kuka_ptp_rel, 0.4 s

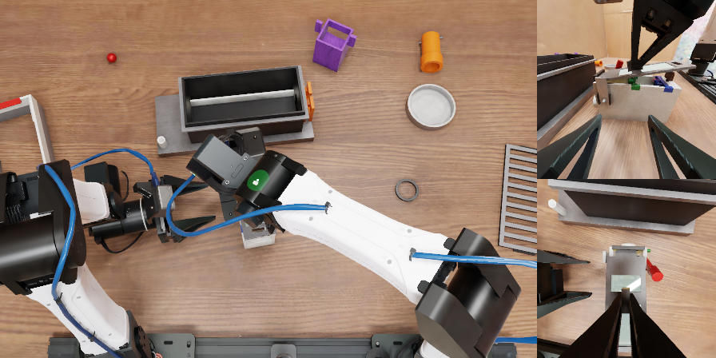R joints 55 105 83 -54 11 41, 260 57 116, 29 8 -95, 22 -98 -1, 10. L joints 13 113 35 -17 84 94, 258 140 58, 23 -97 -9, -97 -23 3, 60. Camera 28 35 895, 31 -1 -95, 0 -100 1

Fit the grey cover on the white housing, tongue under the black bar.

R: PTP_REL {A1 -0.05, A2 -0.93, A3 -1.24, A4 0.37, A5 -0.02, A6 -0.08}
R: GRIP(0.0)
L: GRIP(58.6)
